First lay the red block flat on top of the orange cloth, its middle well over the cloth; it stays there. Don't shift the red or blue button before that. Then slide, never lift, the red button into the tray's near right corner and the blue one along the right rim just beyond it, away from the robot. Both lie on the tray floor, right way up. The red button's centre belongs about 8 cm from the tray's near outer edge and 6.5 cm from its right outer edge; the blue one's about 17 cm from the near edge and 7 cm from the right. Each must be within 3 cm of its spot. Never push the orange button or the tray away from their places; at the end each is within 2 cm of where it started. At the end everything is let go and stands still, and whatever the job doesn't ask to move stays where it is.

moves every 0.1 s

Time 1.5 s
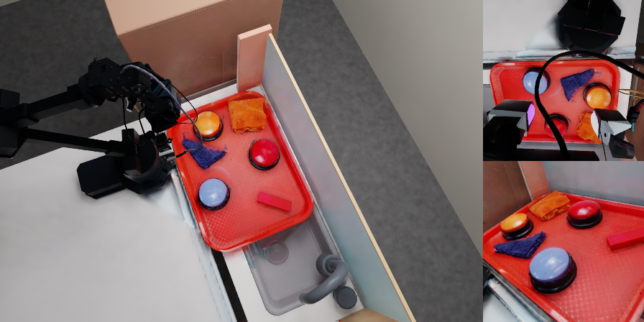C574 R462648307505599490468511594060

R511510496501504500500
R522518493502510500500
R520517492502510501500
R520518492502511502500
R524522491503512501500
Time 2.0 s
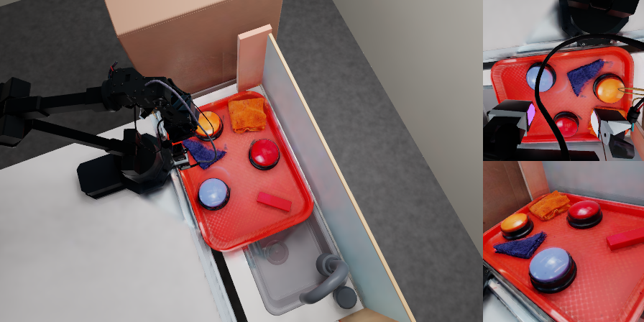C574 R470655304506599491477510597060

R527526490504513502500
R520519492503510502500
R520518492503511502495
R524522491503512501495
R527526490503513502500
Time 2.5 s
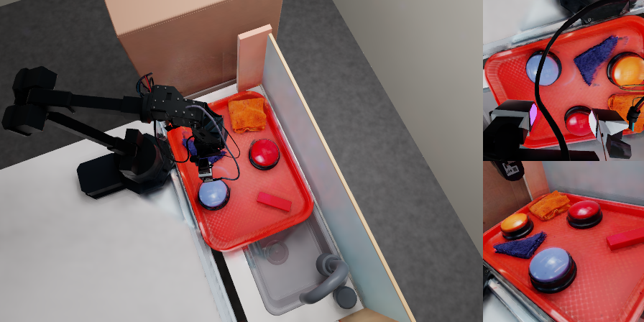C574 R482665300504600493491508599055

R519519492503511502500
R519519493503510502500
R525521491503512501500
R528526489503513502500
R521519491502511501500
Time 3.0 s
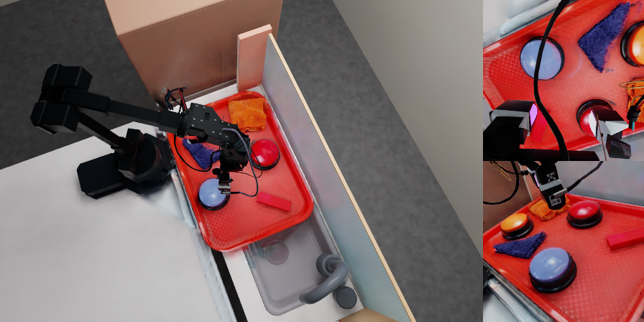C574 R492676297500600495505505600055

R521519492503511501500
R525520491503511500500
R525522490503511501500
R521520491502510502500
R513511494502507501500
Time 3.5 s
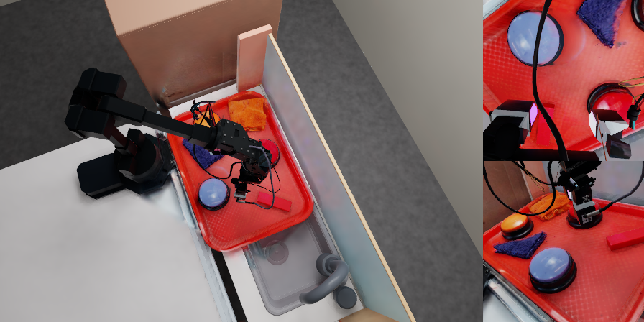C574 R501685294498600497518503598055

R511509495502506500494
R512508495502507499494
R512508495501507500500
R510508495501507500500
R510506496501505499500
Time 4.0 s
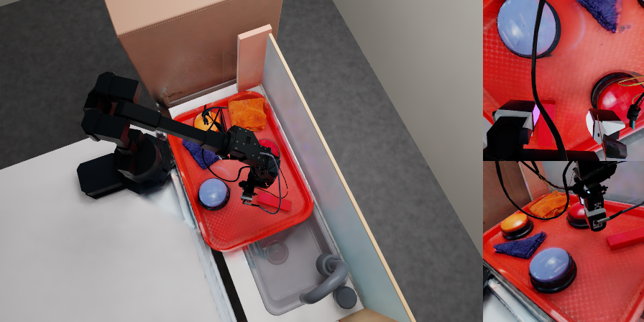C574 R506688293498600498523502597049

R508505496501505500500
R508505496502505500500
R508505496502505499500
R508505496501505499500
R506503497501505499500
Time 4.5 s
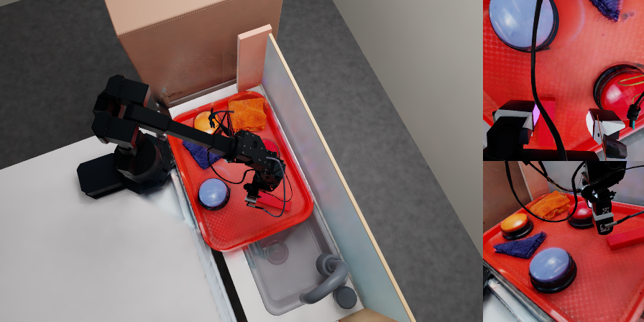C574 R508690292498600499526502596049

R504501498501504499500
R503499498501503499500
R503500498501503499500
R503500498501503499500
R503500498501503499500
R502499498501503499500
R502499498501503499500
R503499498501503499500
R503500498501503499500
R503500498501503499500
R503500498501503499500
R503499498501503499500
R502500499501503500500
R503499498501503499500
R503500499501503499500
R511508489
R520515480501503499500
R516515482501503500500
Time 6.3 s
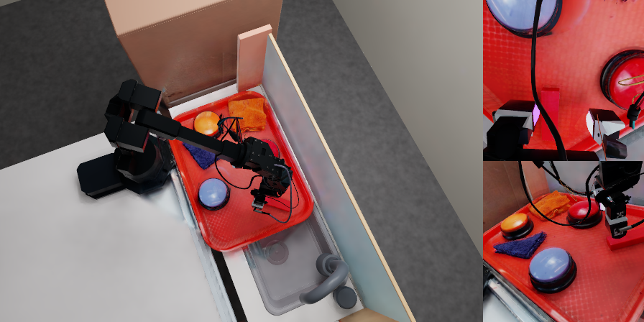C574 R513693288498600499528502596049

R513520483501504501500
R515525482501503500500
R512528487
R504528492501503501500
R502515496501503500462
